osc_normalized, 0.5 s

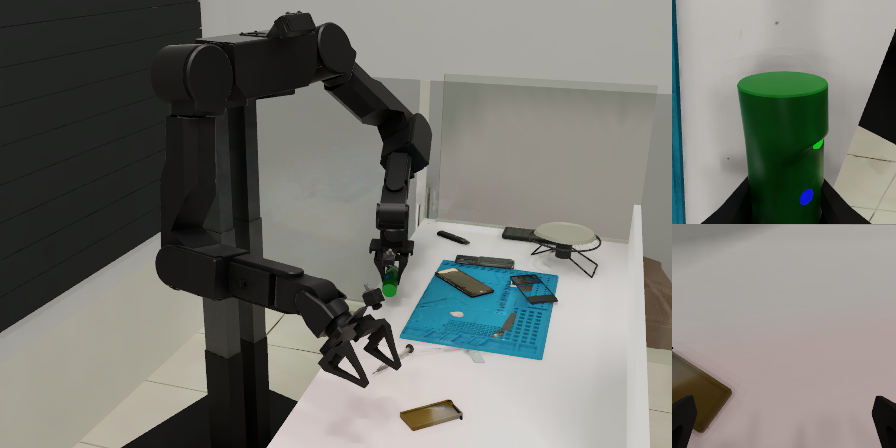R 607 -275 123, 84 -8 -53, 0 -99 15, 99. L 328 201 46, 0 0 -100, -88 -47 0, 32. Base. Camera 1218 -1218 797, -56 75 -34, 80 60 0

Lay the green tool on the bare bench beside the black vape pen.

[0.000, 0.000, 0.000, 0.000, 0.000, 0.000, -0.98, 0.000, 0.407, 0.021, -0.031, -0.001, 0.380, 0.64, 0.000, 0.000, 0.000]
